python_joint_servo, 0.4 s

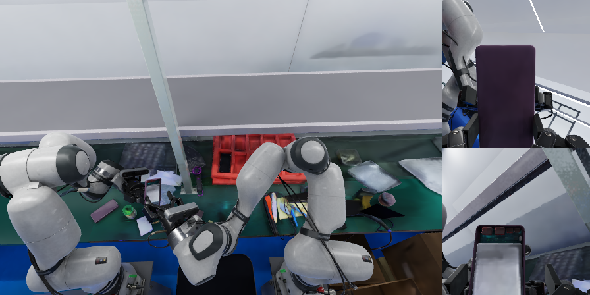R joints -6 61 92 -148 -154 77 147, 249 184 353, 84 55 -3, 45 -71 -55, 89. L joints 6 23 3 -138 -51 52 127, 236 209 328, -56 -72 41, -47 69 55, 64. Camera -126 -64 1104, 62 -1 -78, -3 -100 -1
right.servo_j([-0.107, 1.062, 1.601, -2.580, -2.695, 1.346, 2.565])
right.gripper.move(0.089)
left.servo_j([0.103, 0.402, 0.053, -2.417, -0.890, 0.911, 2.220])
left.gripper.move(0.064)

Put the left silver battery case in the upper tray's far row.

right.servo_j([-0.080, 1.028, 1.574, -2.548, -2.715, 1.363, 2.592])
left.gripper.move(0.025)
